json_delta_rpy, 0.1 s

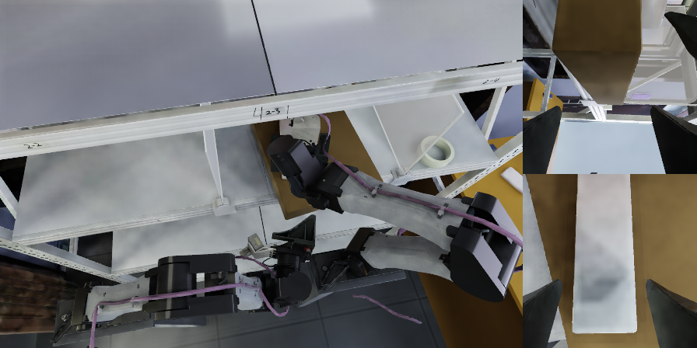R 278 -202 131, 86 -16 -48, -18 -98 1, 83. L 112 -204 38, 94 -33 -5, 5 -3 100, 87. Camera -98 -46 808, 44 -8 -90, -18 -98 0

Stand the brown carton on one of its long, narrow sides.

{"right": {"position": {"x": 1.0, "y": -2.3, "z": -1.9}, "rotation": {"roll": -0.1, "pitch": 0.5, "yaw": -0.2}, "grip": 0.96}, "left": {"position": {"x": 6.3, "y": 0.2, "z": 0.1}, "rotation": {"roll": -0.7, "pitch": -0.3, "yaw": 0.8}, "grip": 1.00}}
